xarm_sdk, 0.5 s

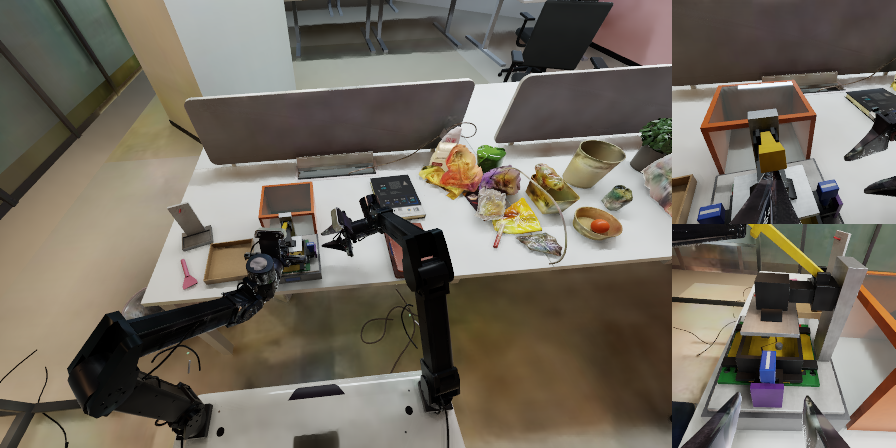R 444 -56 120, -1 95 -32, 100 2 2, 41. L 399 66 204, 97 -18 -17, -18 -98 0, 0. Camera -89 -68 831, 64 -3 -77, -9 -100 -3
right.set_servo_cartesian([444.1, -55.6, 119.6, 176.6, -71.5, 94.4])
right.set_gripper_position(393)
left.set_servo_cartesian([398.7, 66.2, 203.9, 178.4, -80.3, -9.0])
left.set_gripper_position(0)

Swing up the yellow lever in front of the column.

right.set_servo_cartesian([442.6, -54.8, 118.4, 178.4, -71.9, 92.9])
right.set_gripper_position(388)
left.set_servo_cartesian([437.6, 67.7, 245.6, 181.2, -80.2, -11.7])
